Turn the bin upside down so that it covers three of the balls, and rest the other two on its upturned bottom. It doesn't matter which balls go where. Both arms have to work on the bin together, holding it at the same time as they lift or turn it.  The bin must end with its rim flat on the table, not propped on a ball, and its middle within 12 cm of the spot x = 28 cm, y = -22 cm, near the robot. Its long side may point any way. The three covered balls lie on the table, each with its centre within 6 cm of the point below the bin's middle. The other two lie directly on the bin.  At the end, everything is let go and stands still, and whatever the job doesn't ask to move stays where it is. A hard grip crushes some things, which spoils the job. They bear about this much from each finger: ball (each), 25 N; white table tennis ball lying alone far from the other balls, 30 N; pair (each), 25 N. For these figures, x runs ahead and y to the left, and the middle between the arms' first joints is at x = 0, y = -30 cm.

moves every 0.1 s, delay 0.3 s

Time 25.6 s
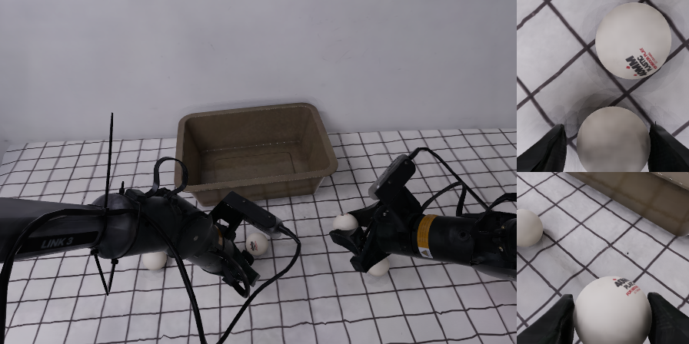C546 R530618331442561554568499574039 L485634324516594529580504441047

L503500501501500499512
L502500500501500500512
L502501500500500500507
L500501499
hold
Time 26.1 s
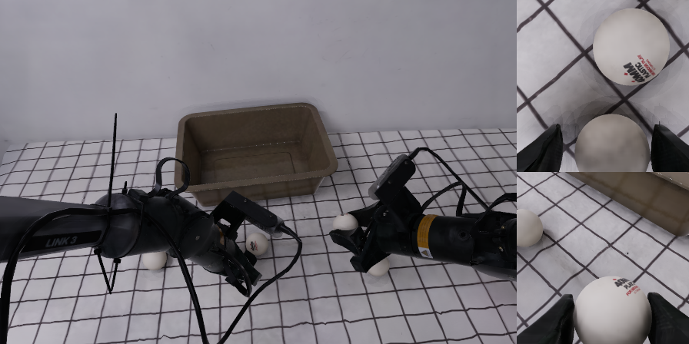C546 R530618331442561554568499574039 L486634324517594529581504441054

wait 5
R487501495500499502500 L498487498502500499500
R473502489500499503500 L496474497504500497500
R463503485501498503500 L485468496504497498500
R460504485 L473471494501494500500
R464506486500500502500 L467477493499493501500
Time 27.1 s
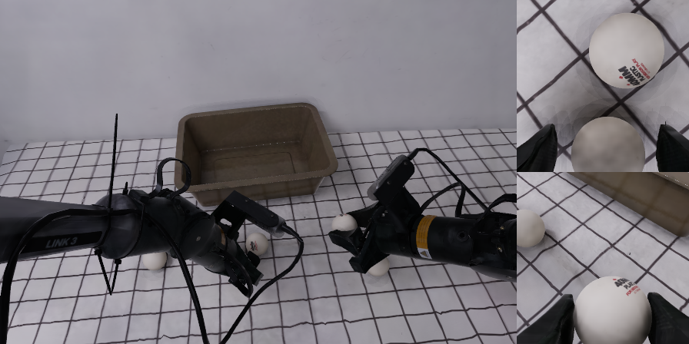C546 R528618330441561553567500574039 L486632324518593531580504441057

R464510487499500501500 L461483494497490502500
R463511487 L458487494496489503500
R463511489498500500500 L459490493496489503500
R465514494498502499500 L456492493495488503505
R469519498497503498500 L454493494495487503505
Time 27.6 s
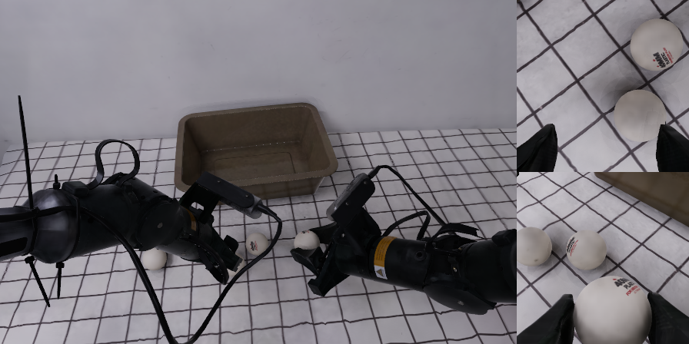C546 R512620323438559552565501576039 L477621324517592535585504447057

R474521500498504497500 L457494494495487503500
R482520502498503497500 L463498494494488502500
R489517505498502497500 L468501494494490502500
R493515505 L473503494494491502500
R494512505 L478502495495493502500
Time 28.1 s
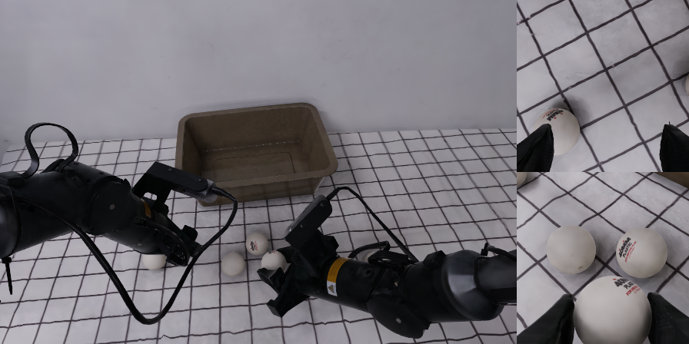C546 R500627319440562551566503575039 L461617324508594534592505462062

R495510505499500499500 L482502495495494501500
R495505506 L488501496497496501500
R495502506 L493503498496497501500
R495503504 L496506499496498501500
R496504504 L496508500495499501500
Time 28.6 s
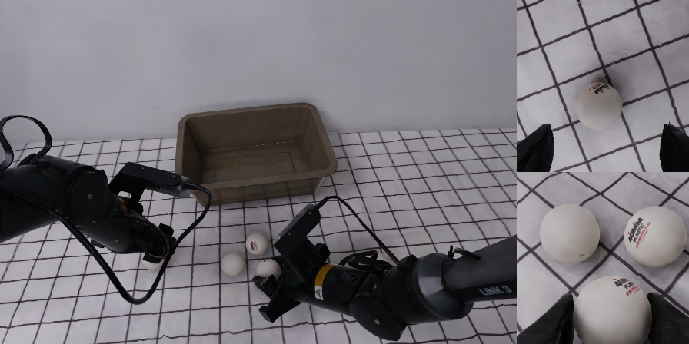C546 R498632319443566549567503574039 L452618324503596529596506471062

R496504504500500500500 L496510500495498501500
R495503504 L496510500495498501500
R495502505 L497508499496499501500
R496501504501500500514 L497504498497499500500
R496500504501500500506 L498502498
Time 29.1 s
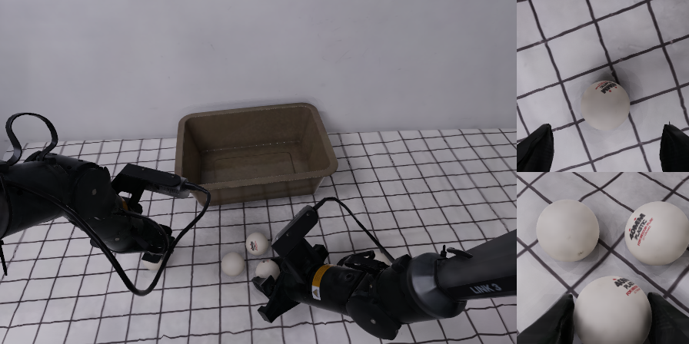C546 R498634320444567549567503574039 L451620324501597525596506472062

R496500503 L498501498
R497500504 L498501498
R498501503 L498501498
R499501502 L499501498
hold
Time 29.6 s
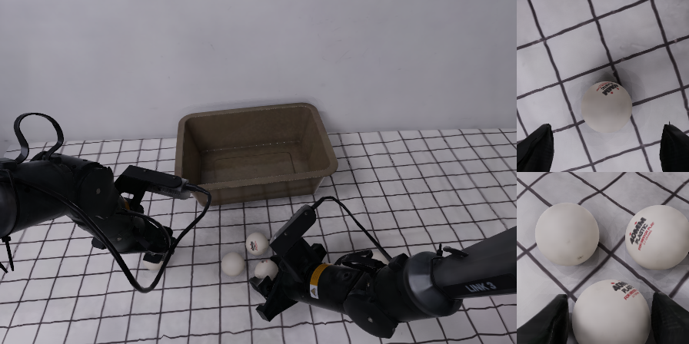C546 R497634320443566549567502574045 L451621324501597524596506473062

R499499501500501500513
R500499500500501500513
R500500500500500500507
hold
hold
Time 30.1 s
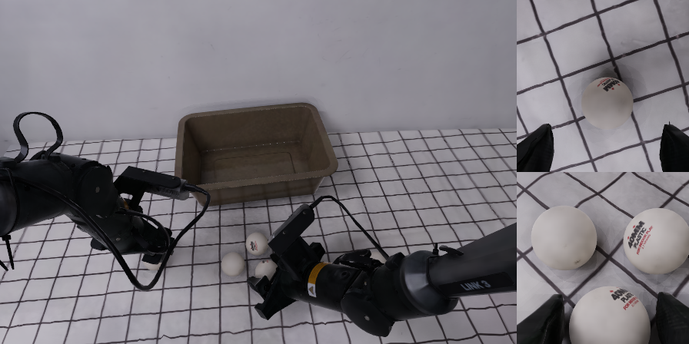C546 R497634321444566549567502574054 L450621324501597522596505473062

hold
hold
hold
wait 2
R501485499502500503500 L500504501
R503470498504500505500 L500508502
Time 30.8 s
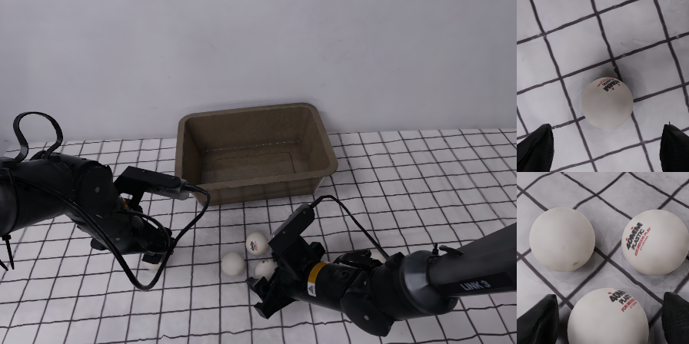C546 R497634321444566550567502574058 L450621324501597522596505473062

R503470498504500505500 L500507502
R504465497502502509500 L501508503
R505463497500503512500 L501509504
R506457496499504515500 L501511504
R509455504498506516500 L500513503
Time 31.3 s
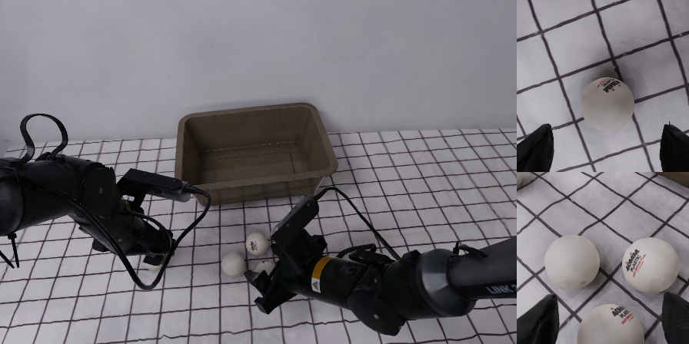C546 R497627321441562552567502574058 L450623324500598521596505473062

R512455511498508517500 L500513502
R513460514498508516500 L500513501
R517469522497510514500 L500513501
R519476529496511513500 L500513502
R519480533496511512500 L500512502
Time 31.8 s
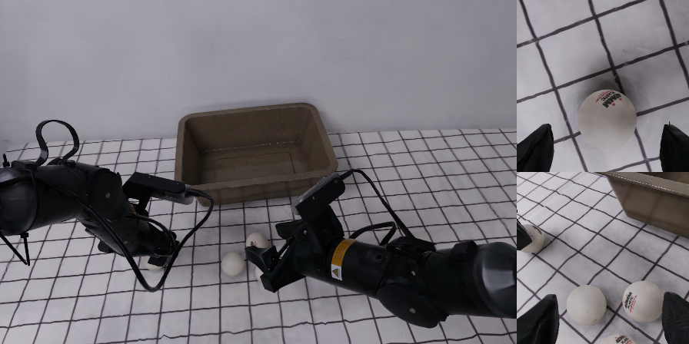C546 R499611322434550555570517569058 L451627325501598522596505473062

R518482537496511512500 L500512502
R518487540495511512500 L500512501
R519492542494511512500 L500512501
R519496542493511511495 L500509500
R519496542493510511495 L500507500
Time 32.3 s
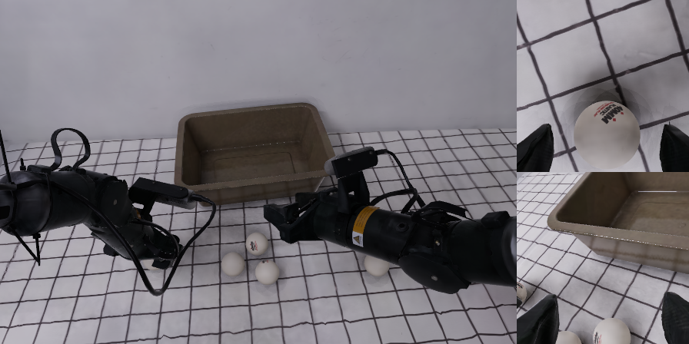C546 R506604334436544562576533555058 L451631326501598522596505473062

R519496542494510511500 L500506500
R514496531496507509500 L499505499
R514497530496506509500 L499504499
R515496534496506510500 L500503499
R518496540495508511500 L500502499
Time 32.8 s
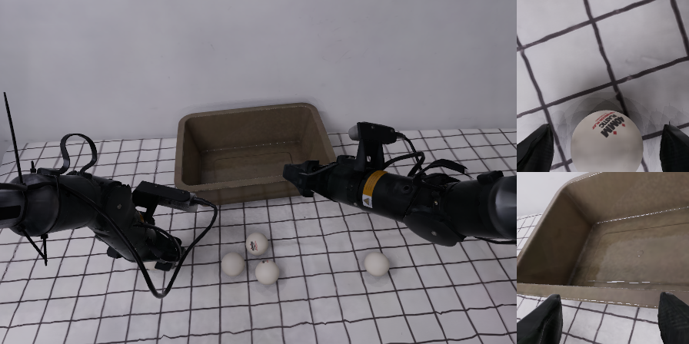C546 R514603351440543568578549538053 L451633327501598522596505473062

R514496531496506508500 L500502499
R514497531496505508495 L500502499500500500495
R516498534496505509495 L500502499500500500495
R519500539495506510500 L500501499500500500495
R515500530496505508500 L500501499500500500495
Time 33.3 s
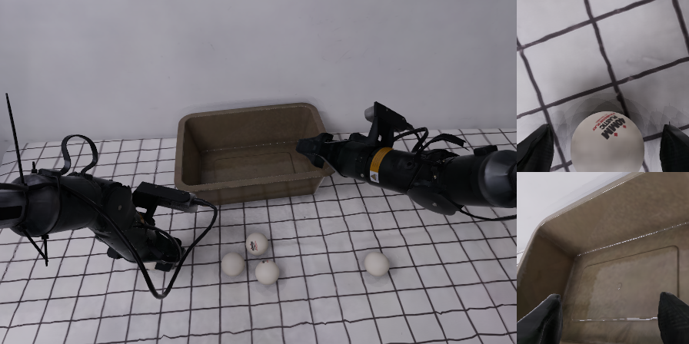C546 R520603364442540571575561527052 L451634327501598522596505473061

R515503529496504508500 L500500499500500500495
R514505530495504508500 L500500500500500500495
R515506531495504508500 L500500500500500500495
R514506527496504507500 L500500500500500500495
R509503518497502505500 L500500500500500500495
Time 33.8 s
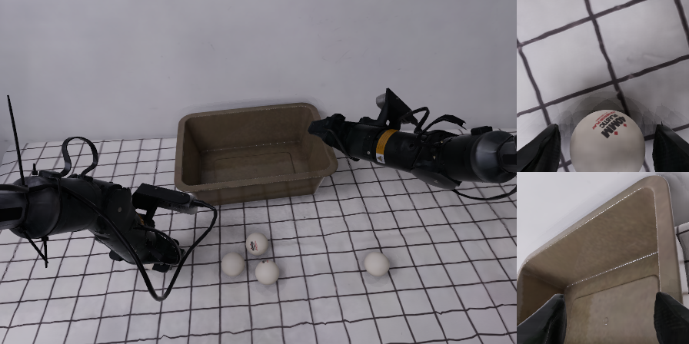C546 R527605377443540572570570516049 L451634327501598522596505473053

R507503515498502504500 L500500500500500500495
R506503513498501504500 L500500500500500500495
R506504512498501503500 L500500500500500500495
R506503510499501503500 L500500500500500500495
R505502509499501502500 L500500500500500500495
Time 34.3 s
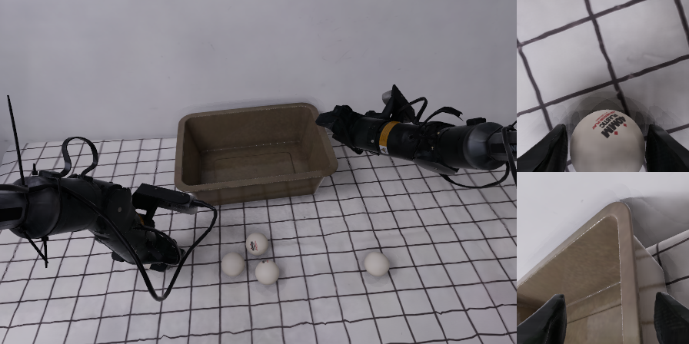C546 R531609386444540572565576508049 L451634327501598522596505473044

R504501508499501502500 L500500500500500500495
R504501508 L500500500500500500495
R505502508499501502500 L500500500500500500495
R505501507 L500500500500500500507
R504499505
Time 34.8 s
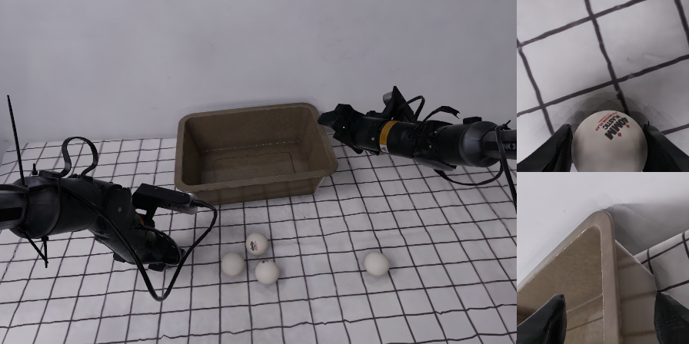C546 R532612389444541572563578504049 L451634327501598522596505473039

R503497503
R502496502
R502496502
R502497502
R501497501
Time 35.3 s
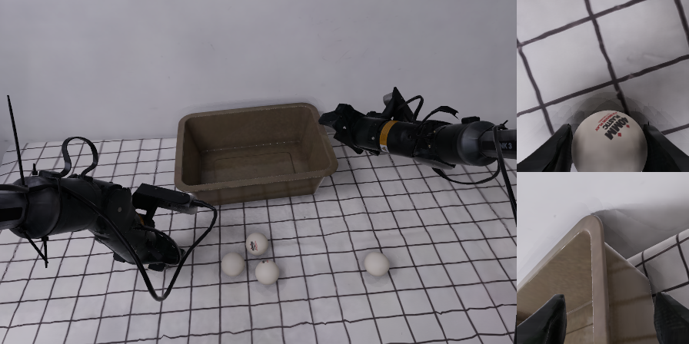C546 R533613390444542572562579503049 L451634327501598522596505473039

R500498501
hold
hold
hold
hold
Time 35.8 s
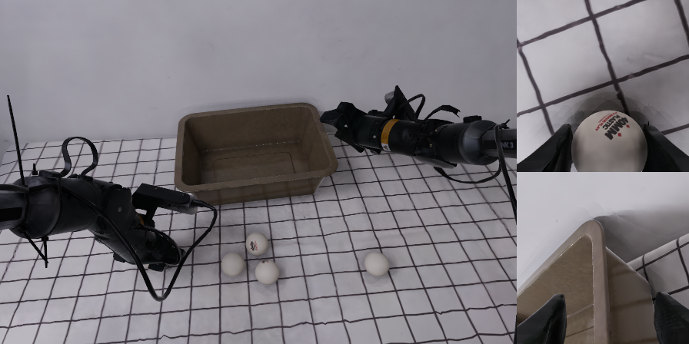C546 R534612391444541572561579503049 L451634327501598522596505473039

L499484499505500499500
L498468498510500498500
L484464500512495498500
L471469503511490499500
L462475503509487499500
L463492503504487500500
L468504504500489501500
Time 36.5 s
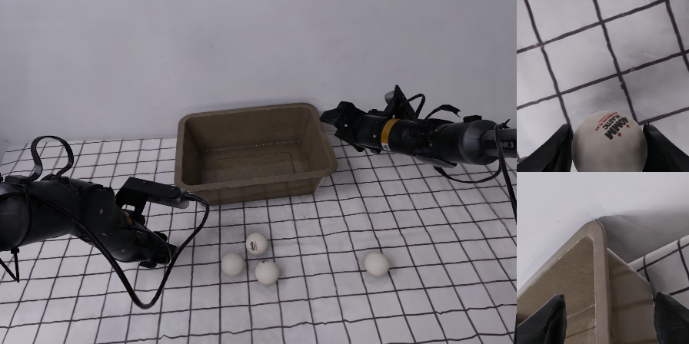C546 R534612391444541572561579503049 L448627326502595530597505476039

L474511504497491501500
L481511503497494501500
L489511504496497501500
L495511505497499501500
L498511506497500500500
